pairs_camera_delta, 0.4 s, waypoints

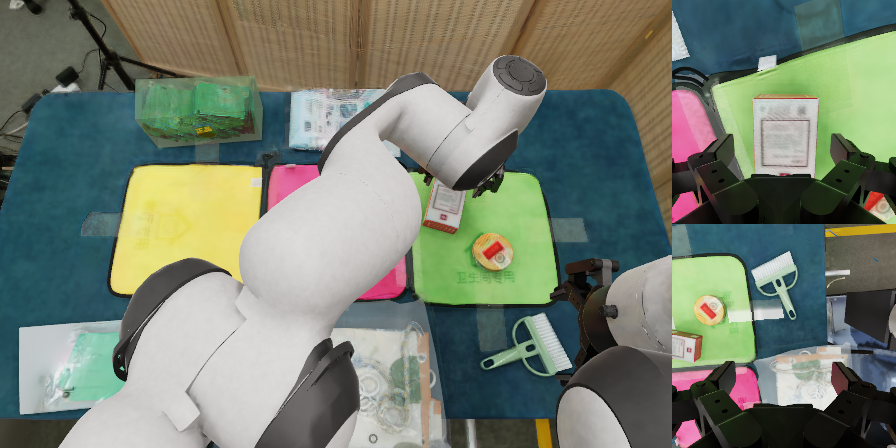R 265 131 501, -1 33 94, -10 94 -33, 85. L 226 -73 836, 0 34 94, 96 26 -9, 85. Camera 824, 0 -36 -93

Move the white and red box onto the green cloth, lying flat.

L: position x=-2 y=+2 z=-21 rotation rx=-1.6 ry=-0.1 rz=+0.0 grip=+1
